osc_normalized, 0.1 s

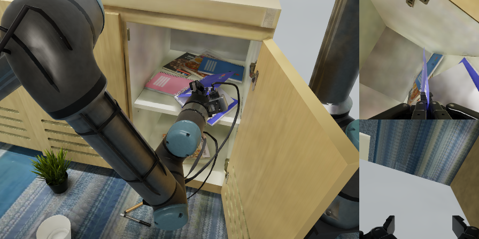R 364 -852 870, 47 -2 -88, 2 100 -1, 88. L 363 -196 559, 92 -37 -16, -32 -42 -85, 3. Camera -326 -4 1006, 77 -13 -63, -11 -99 6

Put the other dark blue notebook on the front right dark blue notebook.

[0.000, 0.000, 0.000, 0.000, 0.000, 0.000, -1.00, -0.004, -0.006, -0.045, 0.017, -0.019, -0.003, 1.00]
